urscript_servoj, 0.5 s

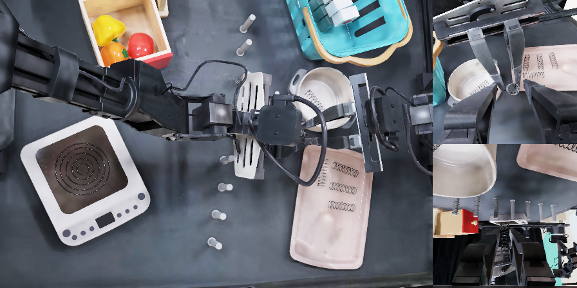R joints 5 -10 59 -4 -17 4, -42 -90 104, -9 82 -56, -99 -11 0, 14. L joints -5 16 34 -8 -31 13, -42 -66 124, -3 -94 -34, -99 8 -13, 31. Camera -120 202 715, 10 -22 -97, -3 -97 22
servoj([0.0832, -0.1758, 1.0370, -0.0772, -0.2946, 0.0690]) # right
rq_move(195) # right
servoj([-0.0945, 0.2779, 0.5980, -0.1401, -0.5419, 0.2284]) # left
rq_move(124) # left

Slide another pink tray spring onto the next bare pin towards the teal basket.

servoj([0.0865, -0.1754, 1.0450, -0.0539, -0.3133, 0.0506]) # right
rq_move(149) # right
servoj([-0.0970, 0.2778, 0.5983, -0.1358, -0.5411, 0.2294]) # left
rq_move(255) # left
